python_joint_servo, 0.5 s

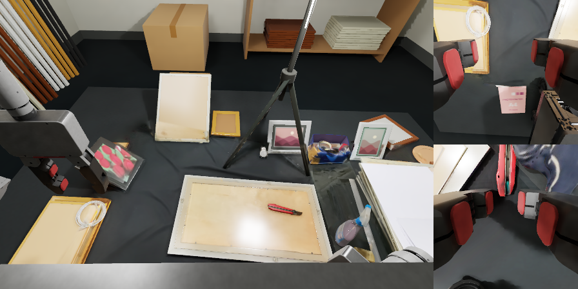R joints 78 -80 69 105 4 -90 -105, 247 -438 16, 1 0 -100, -79 -61 0, 57. L joints -143 -69 125 -104 -58 133 -55, 481 430 379, -4 2 -100, -2 -100 -2, 106. Torso joints 39. Base. Camera 137 1 964, 67 -1 -74, -1 -100 0
right.servo_j([1.365, -1.398, 1.200, 1.834, 0.078, -1.570, -1.833])
right.gripper.move(0.057)
left.servo_j([-2.497, -1.204, 2.177, -1.811, -1.012, 2.329, -0.962])
left.gripper.move(0.106)
torso.move(0.039)
base.move(0.000, 0.000, 0.000)

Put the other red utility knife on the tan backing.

right.gripper.move(0.053)
